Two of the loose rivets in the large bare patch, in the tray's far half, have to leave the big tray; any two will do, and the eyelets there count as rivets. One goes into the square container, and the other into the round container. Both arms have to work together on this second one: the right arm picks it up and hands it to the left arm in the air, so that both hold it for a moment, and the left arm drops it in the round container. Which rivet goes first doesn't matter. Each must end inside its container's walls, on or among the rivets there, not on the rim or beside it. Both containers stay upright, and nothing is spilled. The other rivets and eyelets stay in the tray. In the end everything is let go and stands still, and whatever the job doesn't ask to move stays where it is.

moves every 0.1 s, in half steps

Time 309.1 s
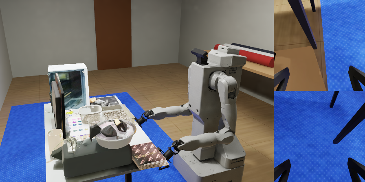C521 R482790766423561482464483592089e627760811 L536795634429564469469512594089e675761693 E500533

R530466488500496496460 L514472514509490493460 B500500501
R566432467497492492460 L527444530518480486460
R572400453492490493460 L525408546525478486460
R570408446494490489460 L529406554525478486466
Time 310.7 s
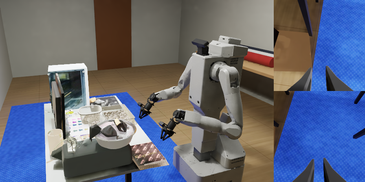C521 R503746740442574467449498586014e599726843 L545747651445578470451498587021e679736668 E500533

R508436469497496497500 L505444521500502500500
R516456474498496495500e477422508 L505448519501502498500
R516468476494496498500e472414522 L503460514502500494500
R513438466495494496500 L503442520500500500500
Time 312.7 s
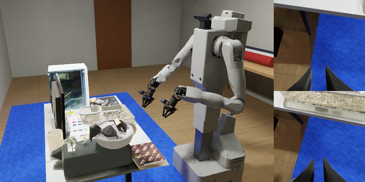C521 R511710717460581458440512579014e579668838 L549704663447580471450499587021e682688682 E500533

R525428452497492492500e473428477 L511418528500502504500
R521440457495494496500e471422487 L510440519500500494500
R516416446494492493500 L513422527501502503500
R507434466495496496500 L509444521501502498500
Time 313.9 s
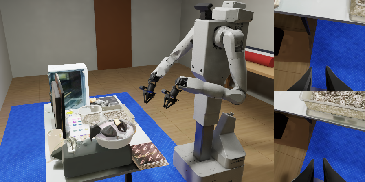C521 R515697708466582453438518576014e574650834 L550690668448581471450499587021e684673686 E500533

hold
hold
hold
hold
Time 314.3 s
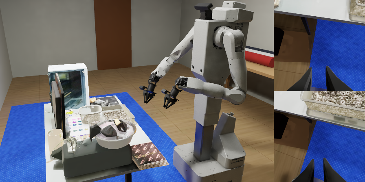C521 R515697707466582453438518576014e573650834 L550690668448581471450499587021e683673686 E500533

hold
L500498500500500500500 B505500500
B510499500
B515499500
B519498500
B520498500
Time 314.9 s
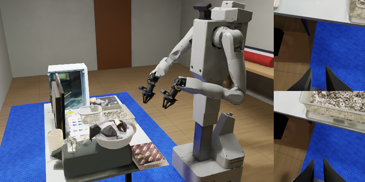C521 R513697706466582453437518576014e571650833 L548690667448581472450499587021e681673685 E500533

B520498500
B520497500
B520497500
B520497500
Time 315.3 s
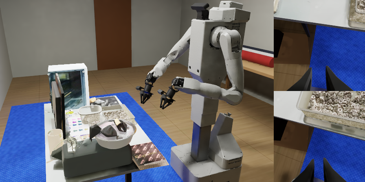C521 R508697705466582453438518576014e566650831 L543690666448581472450499587021e676673684 E500533

B520497500
B520497500
B520497500
B520497500
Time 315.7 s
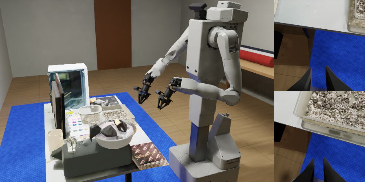C521 R504697704466582453438518576014e562650830 L539690664448581472450499587021e672673683 E500533

B520497500
B520497500
B520497500
B520497500
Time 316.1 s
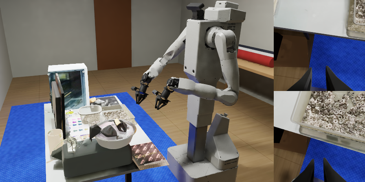C521 R499697702466582453438518576014e557650829 L534690663448581472450499587021e667673681 E500533

B520497500
B520497500
B520497500
B520497500
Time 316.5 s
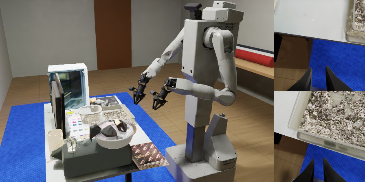C521 R494697701466582453438518576014e552650827 L529690661448581472450499587021e662673680 E500533

B520497500
B520497500
B520497500
B520497500
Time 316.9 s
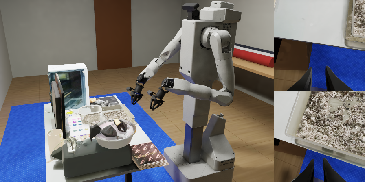C521 R489697700466582453438518576014e547650826 L524690660448581472450499587021e657673679 E500533

B520497500
B520497500
B520497500
B520497500
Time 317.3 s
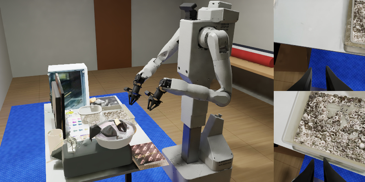C521 R485697698466582453438518576014e543650824 L520690659448581472450499587021e653673677 E500533

B520497500
B520497500
B520497500
B520497500
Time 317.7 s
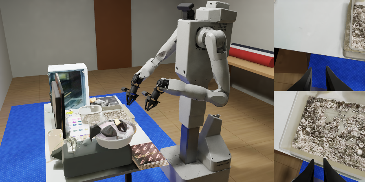C521 R480697697466582453438518576014e538650823 L515690657448581472450499587021e648673676 E500533

B520497500
B520497500
B519497500
B519497500
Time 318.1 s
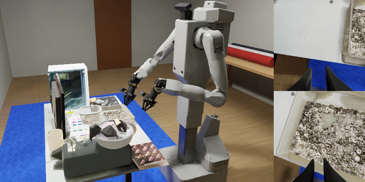C521 R475697696466582453438518576014e533650822 L510690656448581472450499587021e643673675 E500533

B519497500
B520497500
B520497500
B520497500
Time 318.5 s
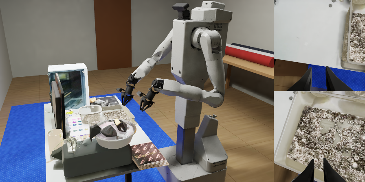C521 R471697694466582453438518576014e529650821 L506690655448581472450499587021e639673673 E500533

B520497500
B520497500
B520497500
B520497500
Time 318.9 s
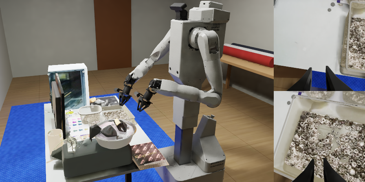C521 R466697693466582453438518576014e524650819 L501690654448581472450499587021e634673672 E500533

B520497500
B520497500
B520497500
B520497500
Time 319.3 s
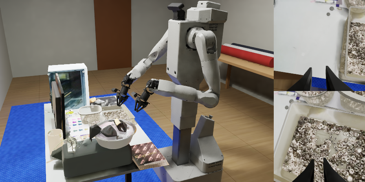C521 R461697692466582453438518576014e519650818 L496690652448581472450499587021e629673671 E500533

B520497500
B520497500
B520497500
B520497500
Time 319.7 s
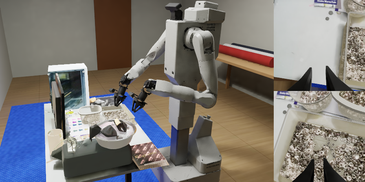C521 R457697690466582453438518576014e515650817 L492690651448581472450499587021e625673669 E500533

B520497500
B520497500
B520497500
B520497500
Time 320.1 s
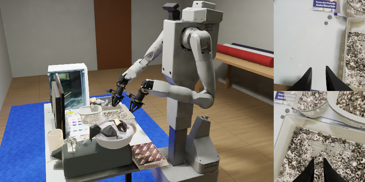C521 R452697689466582453438518576014e510650815 L487690650448581472450499587021e620673668 E500533

B520497500
B515497500
B510498500
B505498500
